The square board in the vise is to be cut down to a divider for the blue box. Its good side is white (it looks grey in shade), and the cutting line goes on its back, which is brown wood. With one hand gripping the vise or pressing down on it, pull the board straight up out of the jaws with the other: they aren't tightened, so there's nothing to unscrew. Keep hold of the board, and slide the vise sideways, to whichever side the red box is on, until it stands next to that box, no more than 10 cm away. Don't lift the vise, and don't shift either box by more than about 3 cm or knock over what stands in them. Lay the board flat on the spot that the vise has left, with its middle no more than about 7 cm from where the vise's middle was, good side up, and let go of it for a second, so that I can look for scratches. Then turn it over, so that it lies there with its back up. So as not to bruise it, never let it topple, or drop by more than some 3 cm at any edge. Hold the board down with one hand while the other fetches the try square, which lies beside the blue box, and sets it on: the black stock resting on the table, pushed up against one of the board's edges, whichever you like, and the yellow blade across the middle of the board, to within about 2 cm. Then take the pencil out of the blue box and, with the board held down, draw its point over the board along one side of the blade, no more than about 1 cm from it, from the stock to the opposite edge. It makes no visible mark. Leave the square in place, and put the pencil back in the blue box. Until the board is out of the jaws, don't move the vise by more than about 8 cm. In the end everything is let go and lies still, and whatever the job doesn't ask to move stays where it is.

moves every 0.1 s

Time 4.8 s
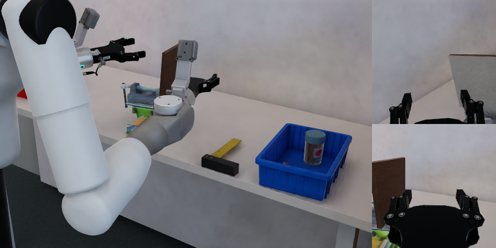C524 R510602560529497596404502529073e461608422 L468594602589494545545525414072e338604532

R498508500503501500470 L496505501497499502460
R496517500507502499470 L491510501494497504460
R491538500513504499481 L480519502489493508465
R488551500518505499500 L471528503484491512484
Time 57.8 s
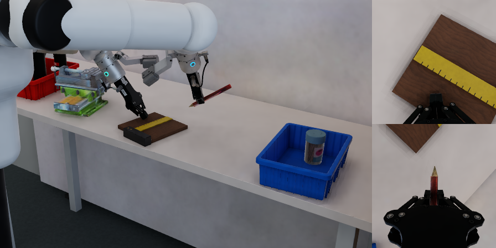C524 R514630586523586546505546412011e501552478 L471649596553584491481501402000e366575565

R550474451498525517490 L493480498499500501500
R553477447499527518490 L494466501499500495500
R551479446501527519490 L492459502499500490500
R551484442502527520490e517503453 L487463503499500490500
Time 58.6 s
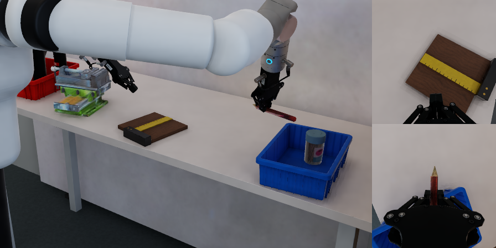C524 R553619540501591542421526444011e514551443 L465627597566574488481501402000e350573568

R549507437508526519490 L499498500
R539517447507521514490
R530525459505516510490
R513538478502508506490
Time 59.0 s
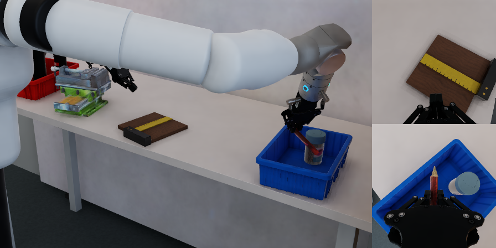C524 R567626522496586551406514470011e513555433 L465627597566574488481501402000e349573568

R507547489500503502490
R498546498
R499542497
R500531497
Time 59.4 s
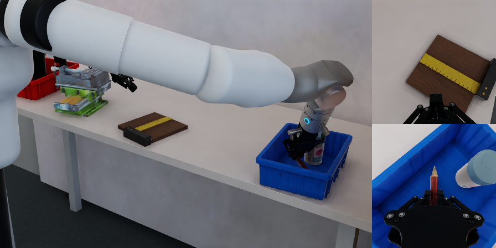C524 R568643520495586552405513471011e512561437 L464627597566574488481501402000e349573568

R499523498
R500516499
R499513499
R500510498
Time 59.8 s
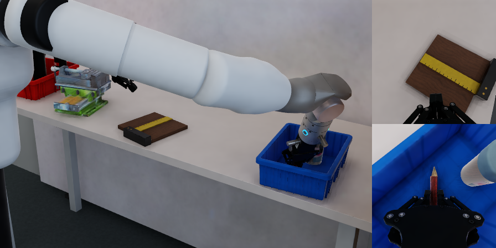C524 R568649520496585552405513471011e511564440 L464627597566574488481501402000e349573568

R499508498
R499505497
R499503498
R500502498
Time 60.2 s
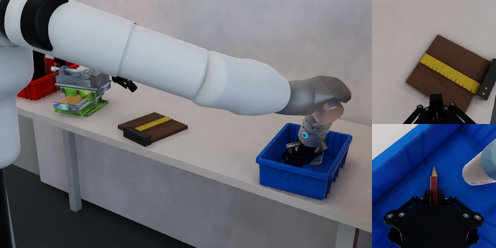C524 R568650520496586552405513471011e511564441 L464627597566574488481501402000e349573568

R500501498
R499501498
R499501499
hold
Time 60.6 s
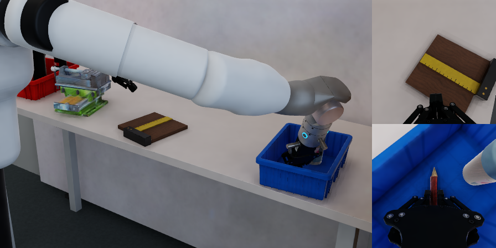C524 R567650520495586551405512471011e511564441 L464627597566574488481501402000e349573568

hold
R500501499500500500514 L500500500500500500540
R500501499500500500514 L500500500500500500540
R500501499500500500512 L500500500500500500530
R498502499 L500500500500500500510
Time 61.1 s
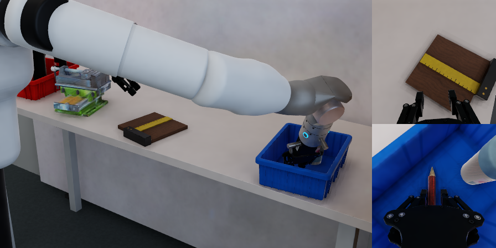C524 R568650520496585552405513471023e511564440 L464627597566574488481501402038e349573568

R498502499
R498502499
R498502499
R498502499
R499497499
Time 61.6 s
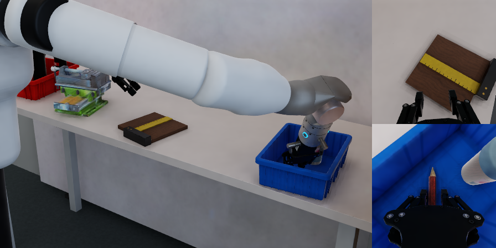C524 R568650520496586552405512471023e511564440 L464627597566574488481501402038e349573568

R499492499
R501477500
R503462502
R502455501504505500500
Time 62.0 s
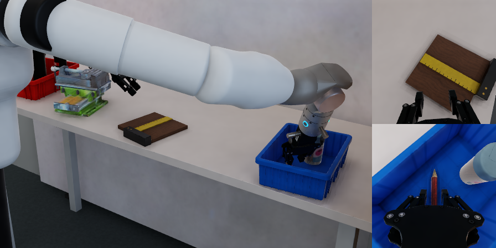C524 R567641519495586551405511472024e512560434 L464627597566574488481501402038e349573568

R499456500506509502500
R494458495508515504500
R491460492510520506500
R490466489509519506500
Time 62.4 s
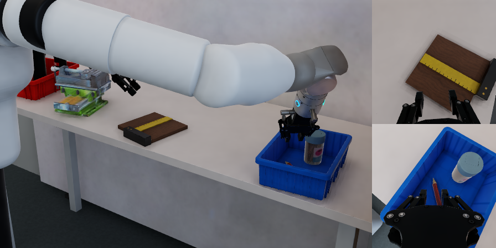C524 R564626516502580560400505497024e511555419 L464627597566574488481501402038e349573568

R491470491508516504500
R494479495505510502500
R497486496503506501500
R500491500503503501500
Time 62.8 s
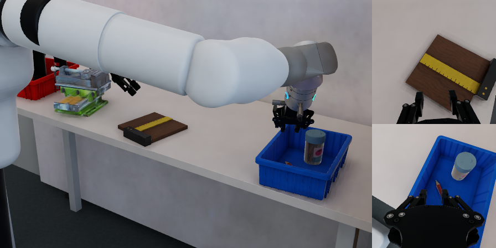C524 R561620514507576564401500511024e509551410 L464627597566574488481501402038e349573568

R502494500
R503495501
R503494501
R503494502
